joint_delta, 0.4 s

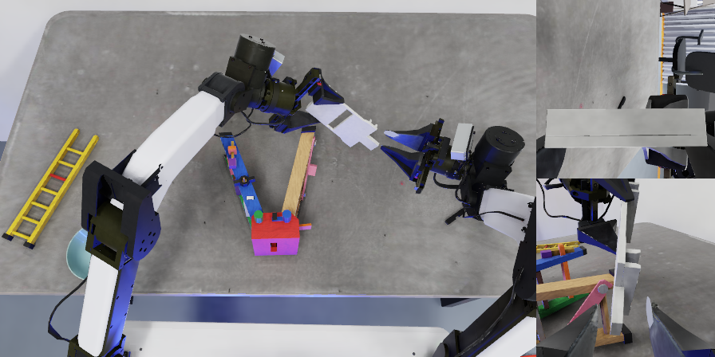R joints -11 106 47 46 -77 -8, 401 -209 159, 39 92 -8, 91 -40 -11, 31. L joints -29 130 116 -27 47 -53, 452 -89 188, 9 -89 -45, 0 -46 89, 72. Camera 13 15 839, 41 1 -91, 2 -100 0

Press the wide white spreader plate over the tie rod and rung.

R499503494480498509499 L500497508514506499459
